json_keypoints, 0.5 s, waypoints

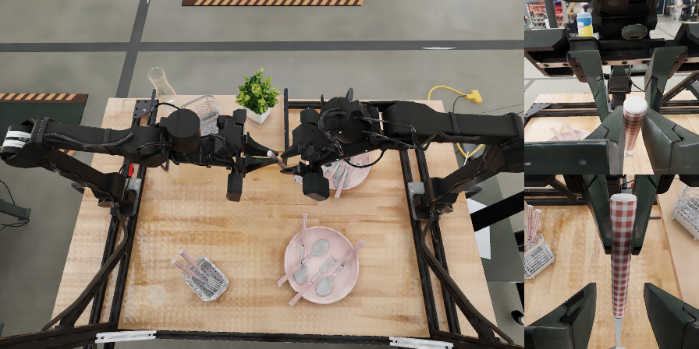R 2 -25 313, 0 76 -65, 100 0 -1, 32. L 1 5 341, -1 -98 -17, -100 1 0, 11. Camera -271 9 910, 38 3 -92, 2 -100 -2
{"right": {"points": [1.9, -116.9, 390.1, -24.7, -25.3, 312.7, 27.7, -25.4, 312.4]}, "left": {"points": [2.2, 123.2, 361.7, -14.0, 5.1, 340.8, 16.8, 5.0, 340.7]}}

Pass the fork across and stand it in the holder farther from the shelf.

{"right": {"points": [-25.4, -136.2, 396.5, -60.2, -60.0, 306.4, -6.6, -54.7, 306.4]}, "left": {"points": [-41.6, 202.6, 384.1, -68.1, 87.4, 361.0, -48.3, 84.6, 361.1]}}
